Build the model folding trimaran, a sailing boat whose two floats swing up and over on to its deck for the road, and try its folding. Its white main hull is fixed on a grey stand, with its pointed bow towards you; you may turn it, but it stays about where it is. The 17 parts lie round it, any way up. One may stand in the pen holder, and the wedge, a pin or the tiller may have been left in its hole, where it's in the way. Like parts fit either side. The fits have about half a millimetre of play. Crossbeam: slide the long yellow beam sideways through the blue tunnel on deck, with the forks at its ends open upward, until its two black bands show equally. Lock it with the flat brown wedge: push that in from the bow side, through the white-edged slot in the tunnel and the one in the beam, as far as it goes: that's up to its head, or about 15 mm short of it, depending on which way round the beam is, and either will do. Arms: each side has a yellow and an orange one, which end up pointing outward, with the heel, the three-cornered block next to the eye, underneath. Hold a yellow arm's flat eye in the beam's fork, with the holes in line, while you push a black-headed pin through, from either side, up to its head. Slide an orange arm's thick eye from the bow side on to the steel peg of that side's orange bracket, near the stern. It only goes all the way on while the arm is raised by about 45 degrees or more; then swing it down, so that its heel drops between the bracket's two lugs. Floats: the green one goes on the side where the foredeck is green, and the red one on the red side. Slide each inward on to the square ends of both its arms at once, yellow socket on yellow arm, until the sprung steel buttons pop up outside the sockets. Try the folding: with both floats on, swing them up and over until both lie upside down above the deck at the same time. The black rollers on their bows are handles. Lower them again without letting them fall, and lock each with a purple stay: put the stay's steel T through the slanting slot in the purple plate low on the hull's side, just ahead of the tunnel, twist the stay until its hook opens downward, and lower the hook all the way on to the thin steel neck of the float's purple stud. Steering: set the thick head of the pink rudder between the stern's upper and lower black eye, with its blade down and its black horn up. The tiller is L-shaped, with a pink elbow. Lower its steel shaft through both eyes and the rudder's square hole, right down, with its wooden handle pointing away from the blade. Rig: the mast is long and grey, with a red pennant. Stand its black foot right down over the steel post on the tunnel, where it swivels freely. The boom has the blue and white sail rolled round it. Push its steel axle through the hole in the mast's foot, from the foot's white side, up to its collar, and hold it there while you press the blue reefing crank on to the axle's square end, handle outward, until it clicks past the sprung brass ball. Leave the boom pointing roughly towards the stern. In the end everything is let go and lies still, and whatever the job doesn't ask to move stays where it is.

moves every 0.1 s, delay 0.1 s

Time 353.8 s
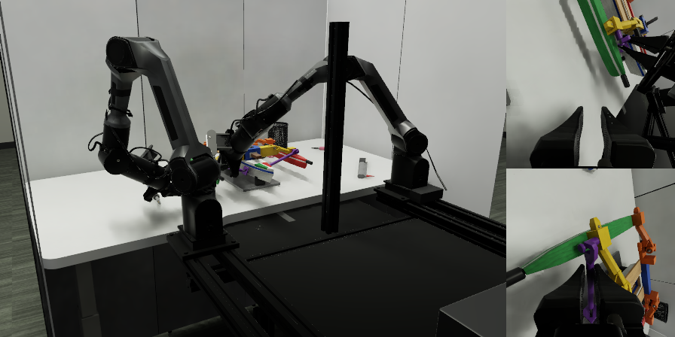C517 R472596559456567560488429570008 L453602527563555555569428493019

R499497500
R499497500
R499498499
R499498500
R499498500
R499498499
R499498499
R499498499499502502492
R499498499
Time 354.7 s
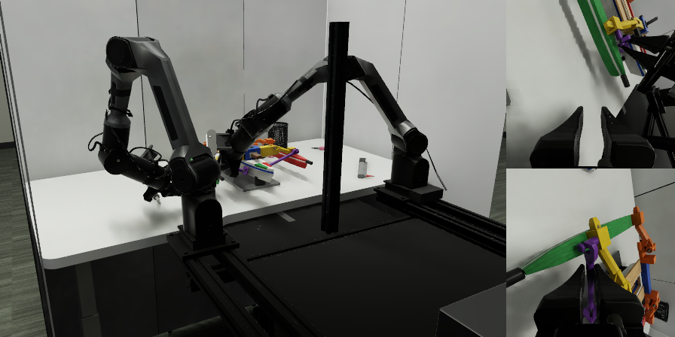C517 R472595559456567560489430570008 L453602527563555555569428493019

R499498499
R499498499
R499498499
R499498499
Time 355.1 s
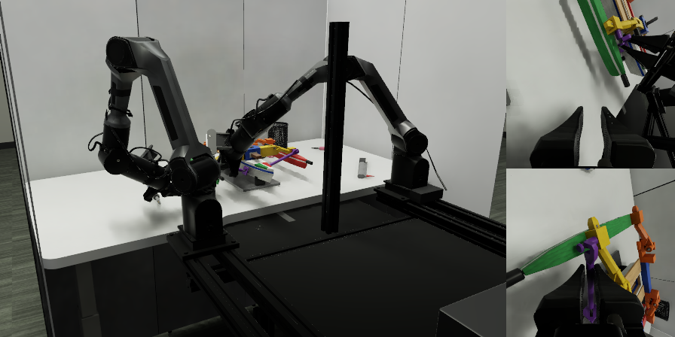C517 R472595560456566560490430570008 L453602527563555555569428493019

R499498499
R499498499
R499499498
hold
